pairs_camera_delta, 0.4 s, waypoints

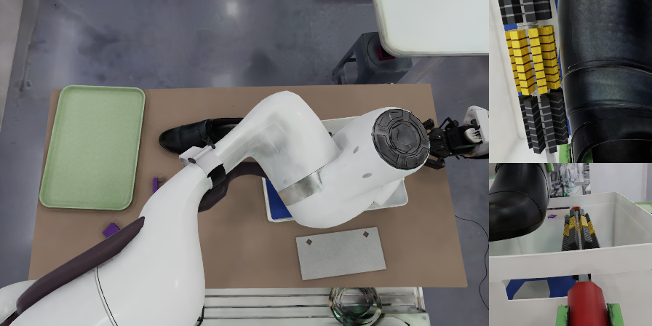R 420 -42 780, -99 10 -2, -10 -97 24, 29. L 161 12 654, -3 11 99, 11 99 -11, 4. Camera 847, 0 -23 -97

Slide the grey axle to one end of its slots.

R: rotation rx=-0.1 ry=-0.2 rz=+0.0 grip=-29 | L: position x=-1 y=+2 z=-4 rotation rx=-0.1 ry=+0.3 rz=-0.2 grip=-4
